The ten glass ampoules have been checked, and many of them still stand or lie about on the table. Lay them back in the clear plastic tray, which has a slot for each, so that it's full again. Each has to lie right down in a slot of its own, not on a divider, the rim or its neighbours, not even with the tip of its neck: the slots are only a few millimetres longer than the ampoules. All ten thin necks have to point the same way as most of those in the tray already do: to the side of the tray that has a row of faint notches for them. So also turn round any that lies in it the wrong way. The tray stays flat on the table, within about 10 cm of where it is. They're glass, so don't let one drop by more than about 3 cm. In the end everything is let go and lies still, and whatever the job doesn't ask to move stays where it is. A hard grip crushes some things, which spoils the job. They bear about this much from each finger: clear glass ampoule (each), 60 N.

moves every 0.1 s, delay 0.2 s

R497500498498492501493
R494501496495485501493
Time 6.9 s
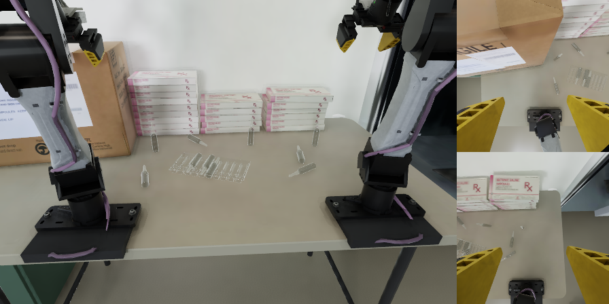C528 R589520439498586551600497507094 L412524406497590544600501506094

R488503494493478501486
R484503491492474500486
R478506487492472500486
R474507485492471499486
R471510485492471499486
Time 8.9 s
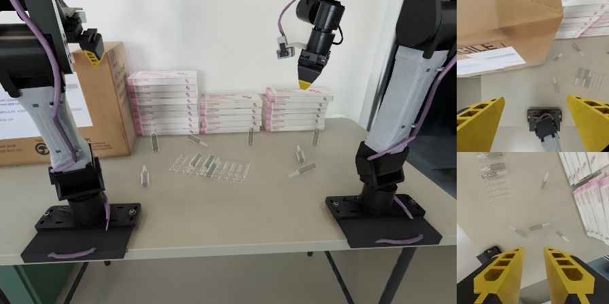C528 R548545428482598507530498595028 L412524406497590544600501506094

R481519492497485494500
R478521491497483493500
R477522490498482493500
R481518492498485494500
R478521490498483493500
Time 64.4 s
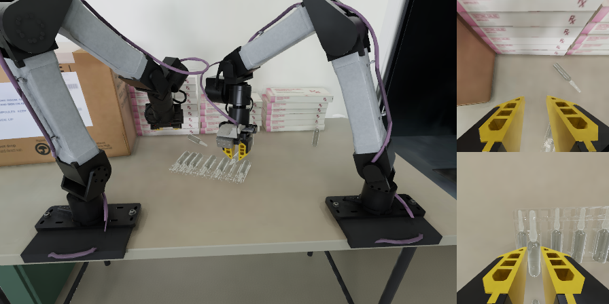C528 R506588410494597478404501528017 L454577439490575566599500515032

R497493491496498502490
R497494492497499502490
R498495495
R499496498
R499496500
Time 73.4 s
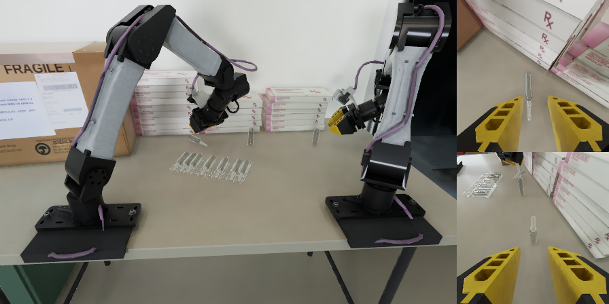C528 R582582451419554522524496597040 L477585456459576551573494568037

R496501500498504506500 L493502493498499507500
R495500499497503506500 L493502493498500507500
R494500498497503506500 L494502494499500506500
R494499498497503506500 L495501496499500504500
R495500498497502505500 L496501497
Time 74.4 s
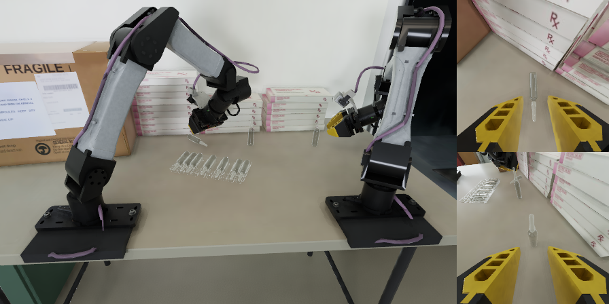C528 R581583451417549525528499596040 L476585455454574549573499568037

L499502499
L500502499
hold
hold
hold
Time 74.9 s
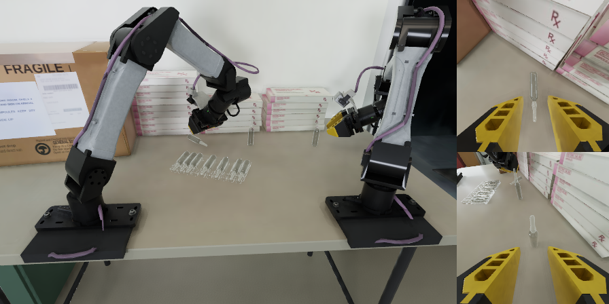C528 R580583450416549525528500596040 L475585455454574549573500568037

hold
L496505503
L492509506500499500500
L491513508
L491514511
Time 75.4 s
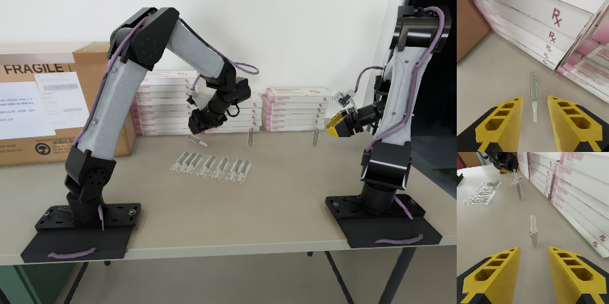C528 R580582450416549524528500596040 L475586454454574549573500569037

L494510510
L497509509
L499507508
L499508507
L499506506
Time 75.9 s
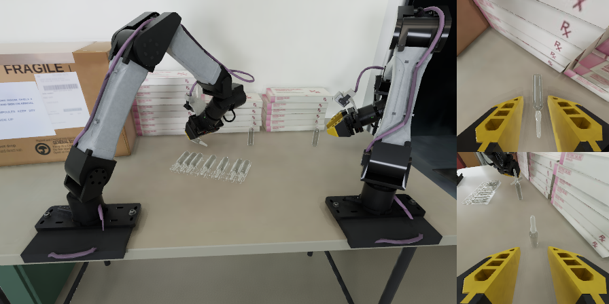C528 R580582450416549524528500596040 L472591456453574548572500570037

L499506505
L500506505
L499506504
L499506504
L499505504
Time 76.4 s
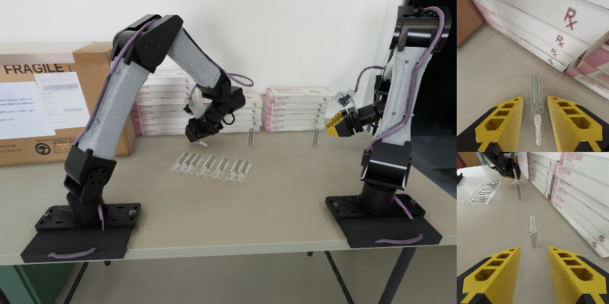C528 R580582450416549525528500596040 L472594457453574549572500569037

L500504504
L500503504
L499502504
L499500504
L499500503
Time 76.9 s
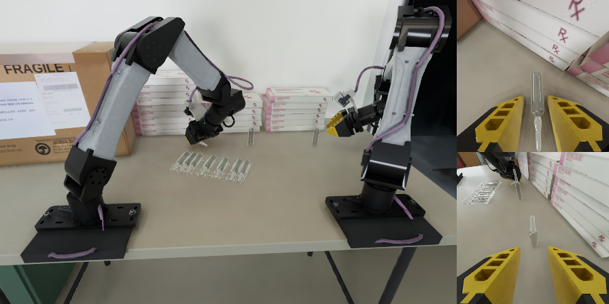C528 R580582450416549525528500596040 L472595457453574549572500569037

L499500503
L499500503
L499500503500500499493
L500500502500500499493
L501500501500500499486
L502500500500500499486
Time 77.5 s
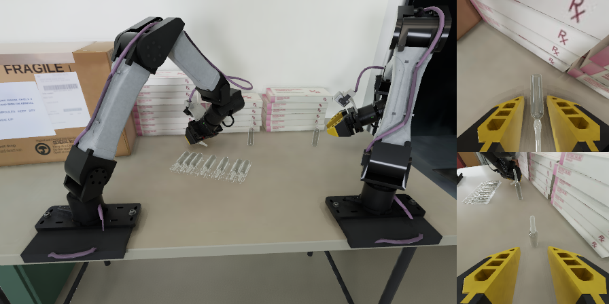C528 R580582450416549525528500596040 L471595458453574549572500569031

L502500500499500500486
L501500500499500500489
L501500500499500500489
L501500500500500500490
L501500500499500500493
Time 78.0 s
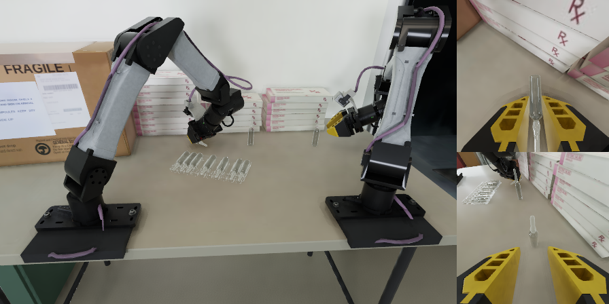C528 R580582450416549524528500596040 L471595458454574549572499569017

hold
hold
hold
hold
hold
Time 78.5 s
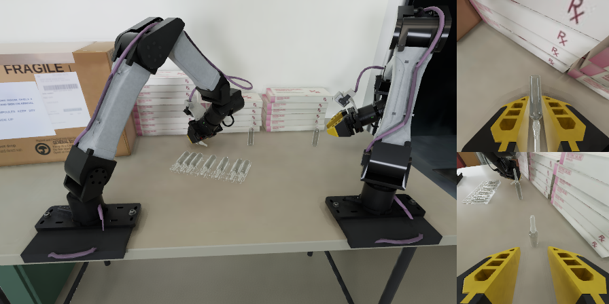C528 R580582450416549524528500596040 L471595458453574549572500569017

L501497499
L501494499
L501488500
L501481500
L501478495500508498490
L502476489500515497490
L504475480499521495490
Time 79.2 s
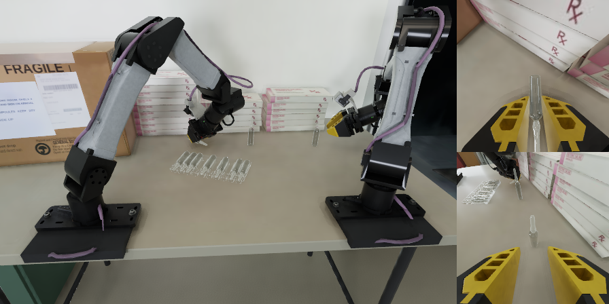C528 R580582450416549524528500596040 L472595457454575547573503568017

L510472479500525494490
L515474476501526493490
L519479472500528493490
L520482467499528494490
L519484466499527494490
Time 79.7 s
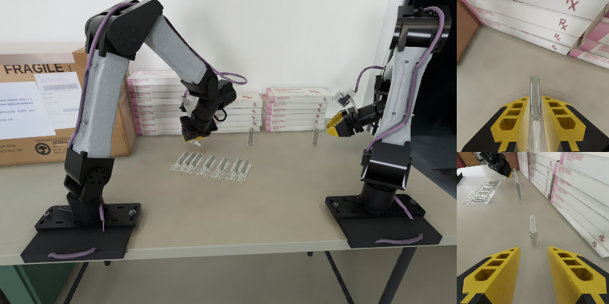C528 R580582450416549524528500596040 L471590445469581550589505546017

L519484465499527494490
L517485464499527494490
L516487465498526495490
L515488469499524495490
L513490477500519496490
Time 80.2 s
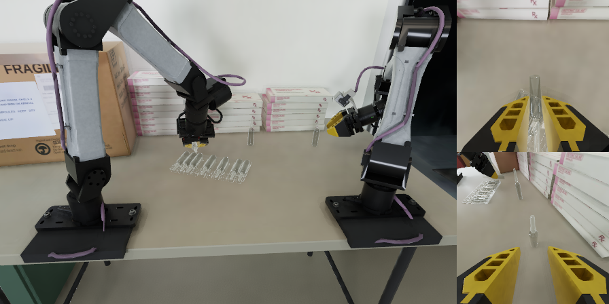C528 R580582450416549524528500596040 L475588428489586550599504514017

L511492481500517496490
L510492484500515496490
L508492485501514496490
L508491488501513496490
L507492492502509496490
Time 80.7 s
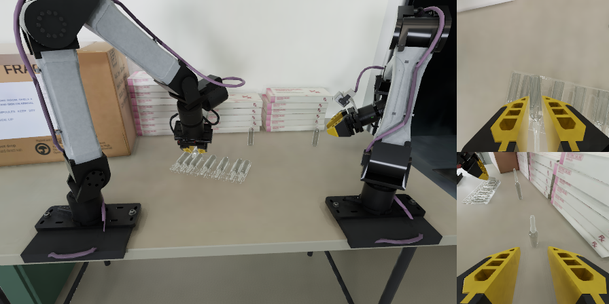C528 R580582450416549524528500596040 L478587419500589546600503493017

L507493494502509496490
L505494493502510497490
L506494492501512497490
L507493492501512496490
L507493493502511496490
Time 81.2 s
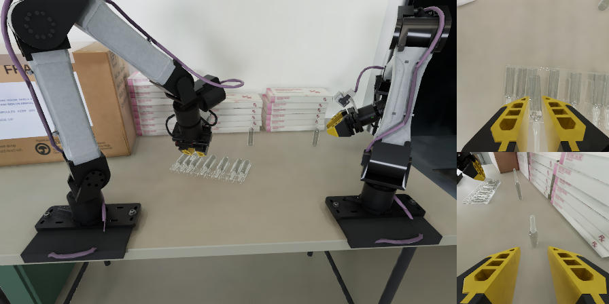C528 R580582450416549524528500596040 L478587416505590543598503481017

L506493495503508496490
L505493498503505496490
L506492501504503496490
L505492501504502496490
L505492502504501496490
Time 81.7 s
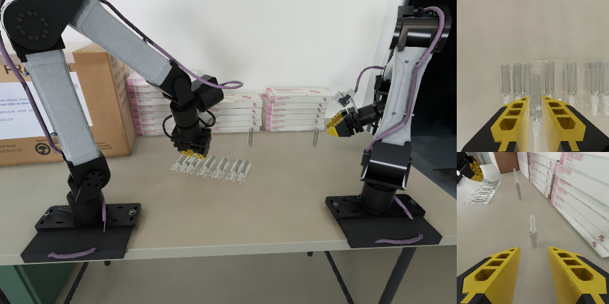C528 R580582450416549524528500596040 L479588414509591540596503473017

L505492502504501496490
L504492502504501496490
L503495502503501497490
L502497502
hold
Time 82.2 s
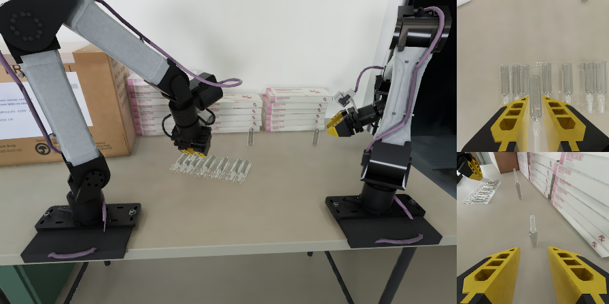C528 R580582450416549524528500596040 L480586414512590543596500472017

hold
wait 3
L500505504499499500490
L500510509
L502514510498499501490
L502517510
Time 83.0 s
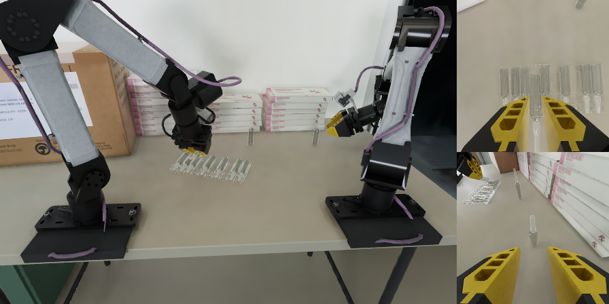C528 R580582450416549524528500596040 L481586415513589544596500471017

L502514507
L503510506
R496503501 L502507506
R491505502 L501508504
R487508502 L500507506
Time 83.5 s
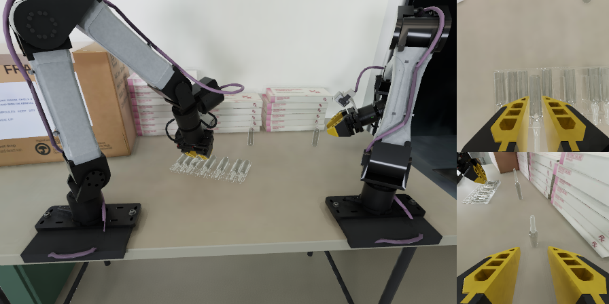C528 R581582451417549525528499596040 L482590417513589543596500471017

R483510501 L500507507
R482510501 L500506509
R483509503 L502503511
R485507503 L504501510
R486506503 L504499509
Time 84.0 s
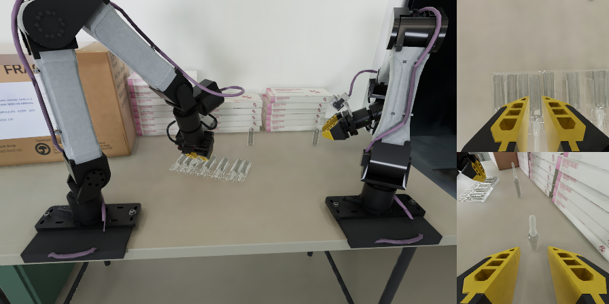C528 R577586451417550524527499596040 L481592418512590542596501472017

R489503502 L503499507
R491501502 L503499506
R492500501 L503499506
R493499500 L503499506
R493499498500500502493 L503499505500499499514
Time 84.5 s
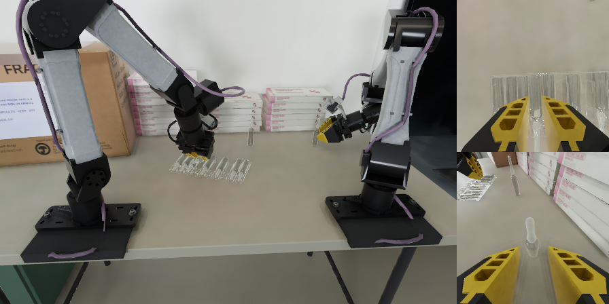C528 R574589453418551525528498596040 L481592419512590542596501471017

R494498498500500502493 L502499503500499499508
R493498497499499502486 L501500501500499500505
R493498497499499503486
R494497497499500502486
R496497498499500502487
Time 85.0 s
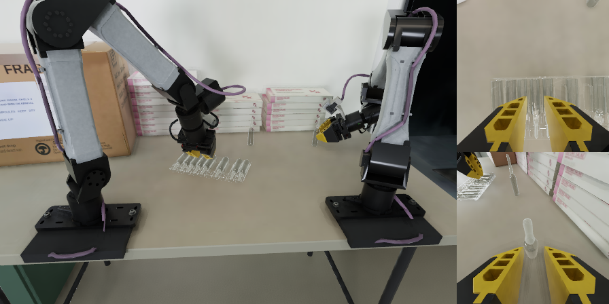C528 R573589453418551525528498596023 L482592421512590542596500472025

R498497499500500502489
R500497501501500500490
R500497501501500500493
R500497501501500500493
R500495501 L499496500
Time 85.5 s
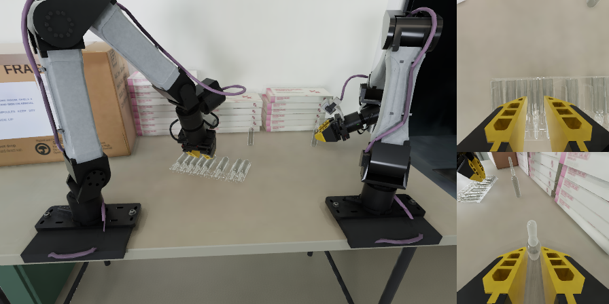C528 R572589452417550524528500596017 L482592421512590542596500472025

R500492500 L499492500
R500486500 L499484500
R500482500 L498478499
R497480497498494496490 L489475497
R496480496497488491490 L479474494
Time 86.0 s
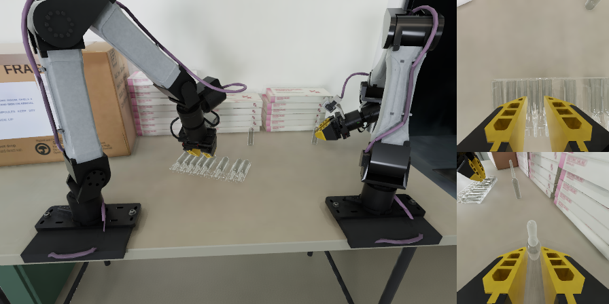C528 R572586452417550525528499596017 L483590421511590542596500473025

R492484493497483486490 L469477492500500500504
R491490486496480482490 L464481489
R488495480495479481490 L460487484497503503500
R487497478496479479490 L459490482496504504500
R485499477498479479490 L458490481496505504500
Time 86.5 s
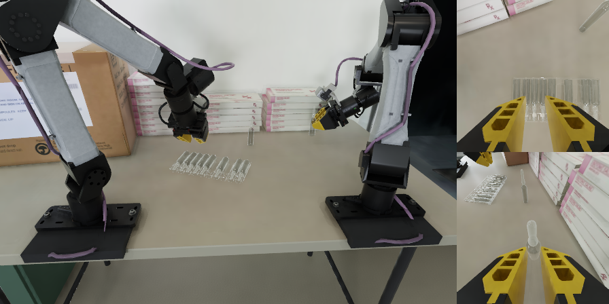C528 R567579452420560509510498599017 L474578422513588546597498476028

R484500478499479479490 L458490481496505503500
R483501479501479479490 L457490480496505503500
R482502480502480478490 L457490479496506503500
R480503479503480478490 L457491478495506503500
R478504479504481479490 L458492478495507503500
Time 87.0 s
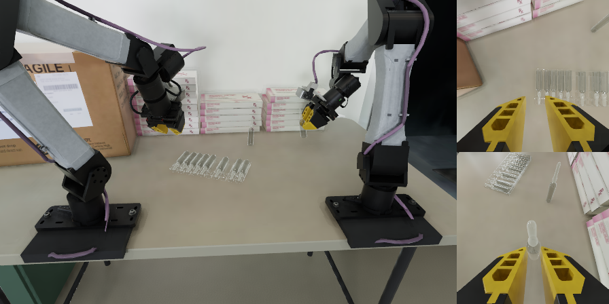C528 R556578443435575489482498598017 L458570419512588546598498478028

R489505485502488483490 L472498480495507503500
R489508484503489483490 L475496481495508502500
R486509483504489483490 L473493482496508501500
R489508487504491485490 L477492486498507501500
R483507488506489485490 L478487487500507500500
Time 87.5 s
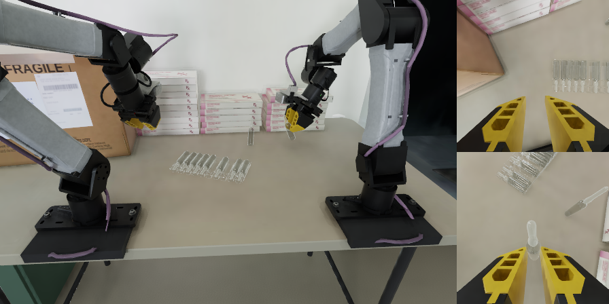C528 R545578435452586481460498592017 L443567415509590543598500479028

R481508489507489485490 L479484487500509499500
R486508493507491486490 L480486489500507499500
R482507490508490486490 L481485489500508499500
R480507490510489486490 L482486488500510499500
R485505495510492487490 L484488489500508499500
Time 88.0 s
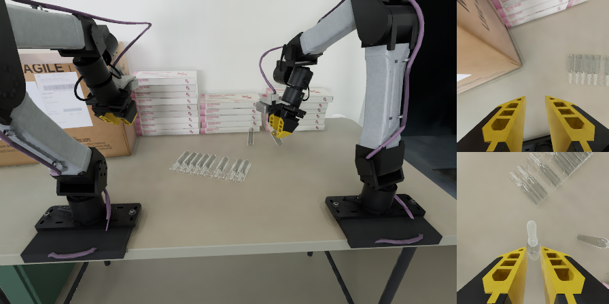C528 R533579427467592477444500583018 L431562412508590543598501479028

R480505493511490488490 L484487489500509499500
R477505494513489487490 L485488489500510499500
R481503500512491489490 L487489491500508498500
R476503499514490489490 L488490491501509498500
R474505499514489489490 L488490490500509498500
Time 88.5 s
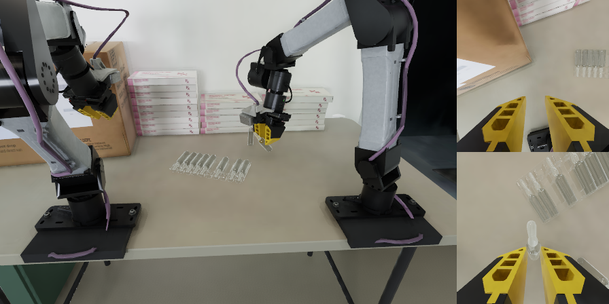C528 R523581418483597481429501571018 L419556409506590543598502481028

R481508503512492490490 L492491492501508498500
R477510500513490489490 L493490493502508498500
R477511500514489489490 L494492493502508497500
R482509505513491490490 L496493494502507497500
R481509503514490491490 L503494497502507498500
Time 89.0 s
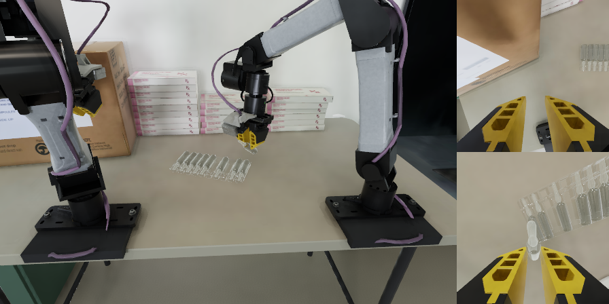C528 R513581413493599491419500559018 L412554406508591541598501479028

R484509506514491491490 L509497498502507497500
R484509507514491492490 L510497499502506497500
R484509507514490492490 L509497500502505497500
R487509508514490493490 L508496500502504498500
R489508510514491494490 L507497500502503498500
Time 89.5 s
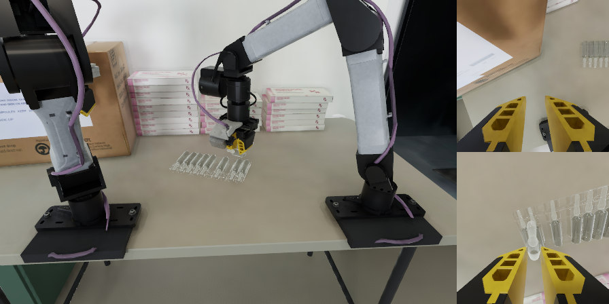C528 R505583408500600501411500546018 L411553405510591540597501475028

R490507511513492495490 L505498500502502499500
R491507512511493496490 L503498500
R491508513512491495490
R491509513513489495490
R490510512515487495490
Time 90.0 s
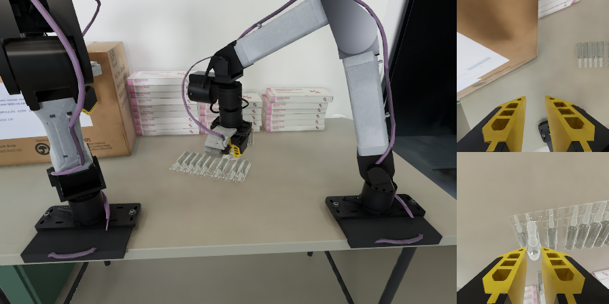C528 R503584407504599511407499538018 L412552406512590542596500473028

R492509512513489495490
R496509513510493496490
R500509513507496495490
R501510512506497495490
R502510511506498495490
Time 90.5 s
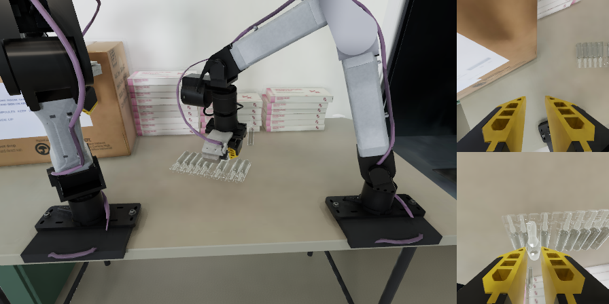C528 R500584406502598519404497528018 L412552405512590542596500473028

R502509511505498496490
R501507510504498496490
R501504506503499498490
R500501503
R499499502
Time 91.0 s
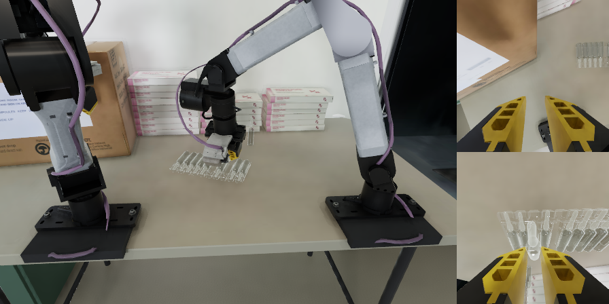C528 R500587408506597523403500526018 L412552405512590542596500473028

hold
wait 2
R501504504501501500490
R502509508502502500490
R503513510502502499490
R505517511502502498490
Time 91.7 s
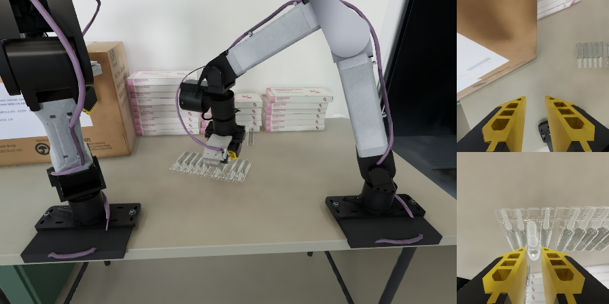C528 R500587409505597525403499526018 L412552405512590542596500473028

R504516509
R504513506
R503508507
R504506508
R505505510
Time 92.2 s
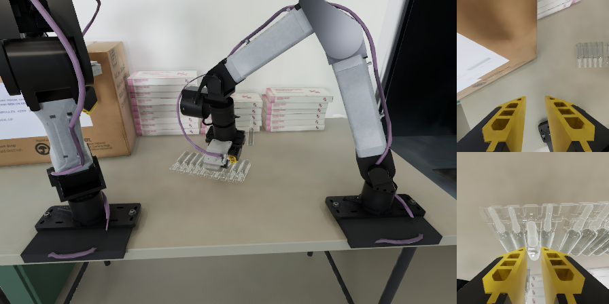C528 R500591412507596526404499527018 L412552405512590542596500473028

R506505510
R505504507
R505504504
R504504502
R504504502
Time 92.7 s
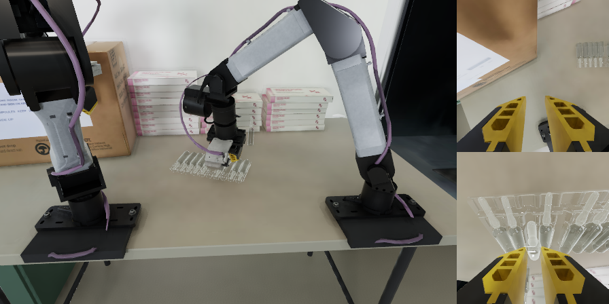C528 R501591415506596527404499527018 L412552405512590542596500473028

R504504502
R504504502
R504504502500501499514
R503503501500501499508
R502502500500500500505
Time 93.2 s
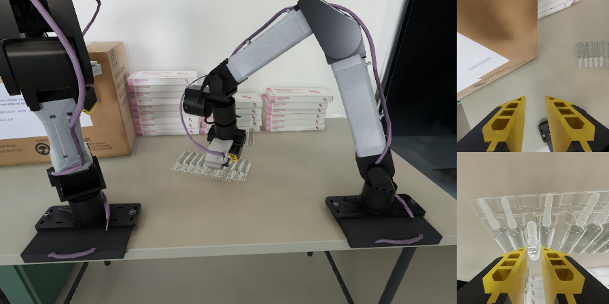C528 R501592416507596527404499528019 L412552405512590542596500473028

hold
hold
R499498499
R499498500
R499494499
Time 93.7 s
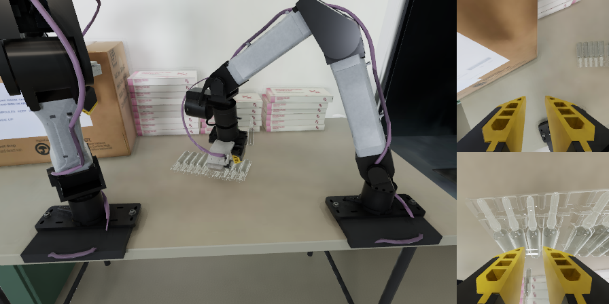C528 R502593416507596527404500528025 L412552405512590542596500473028

R499490499
R499482499
R499474499
R503472502495506503504
R506472505490511505500
R513475507486517508506
R516477505484519509500
R518479501483520511506
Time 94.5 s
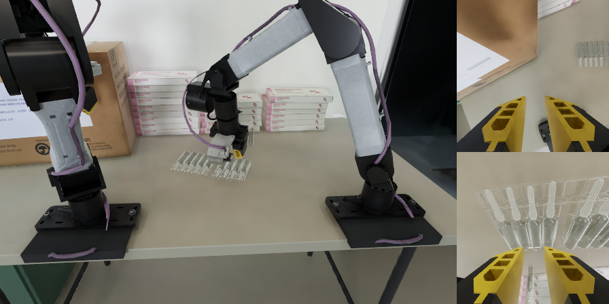C528 R504589419509598520406501535030 L412552405512590542596500473028

R516478499483519512505
R515479500483519513507
R516481499483519514505
R517484499483519514500
R518485498483519515500
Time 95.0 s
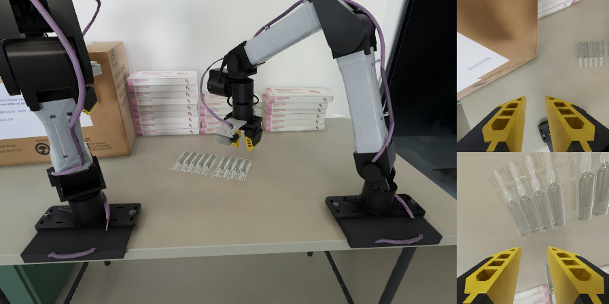C528 R512586423501600502416500555039 L412552405512590542596500473028

R516486499484519516500
R515487500484519517500
R512487502485519518500
R509488504487519519500
R506488506488519520500
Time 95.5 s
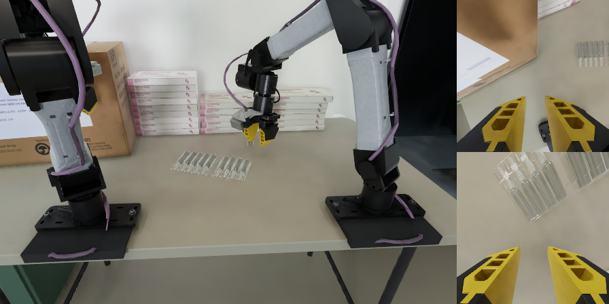C528 R523584428484597484435501576040 L412552405512590542596500473028

R503488509490519521500
R500488513491519522500
R499488514492519523500
R496488516493519524500
R495490517494519524500
